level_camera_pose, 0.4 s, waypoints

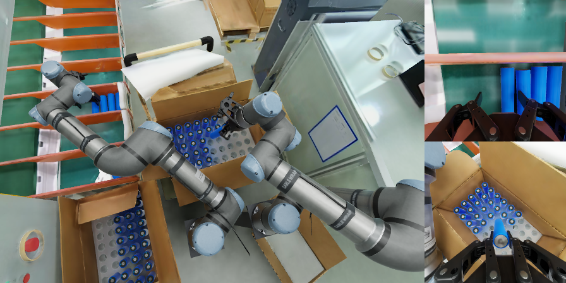R 138 781 352, -28 95 14, 46 0 89, 35. L -549 1019 562, 2 100 6, 97 -3 23, 88. Camera 1083, 11 93 35, 99 -11 0
R534695338472595514546500589035 L363755390502600506597497523088

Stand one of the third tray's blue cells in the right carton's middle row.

R534715338472595514546500589000
